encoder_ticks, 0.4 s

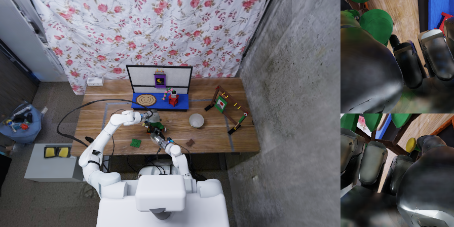R joints -74 0 -23 -119 169 33 -28, 487 51 71, 86 -11 -49, -17 -98 -8, 3, tips 6 -165 232, 5 -176 234, 9 -149 145, 31 -152 139, 49 -153 126. L joints 21 46 35 -108 49 -46 -42, 511 80 164, 21 15 -97, 56 -83 0, 52, tips -37 142 229, -38 208 227, -17 158 128, 3 162 122, 21 171 111. Camera -80 -21 1379, 48 -2 -88, -2 -100 1
1211,2049,1783,690,3974,2425,1726,3,6,-165,232,5,-176,234,9,-149,145,31,-152,139,49,-153,126,2289,2577,2443,821,2606,1521,1565,52,-37,142,229,-38,208,227,-17,158,128,3,162,122,21,171,111

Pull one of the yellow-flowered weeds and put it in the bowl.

1213,2051,1780,673,3971,2438,1723,0,5,-164,233,5,-175,234,9,-149,145,31,-152,139,49,-153,126,2290,2577,2443,823,2609,1523,1565,36,-37,141,229,-38,207,227,-17,158,128,3,162,122,21,171,111
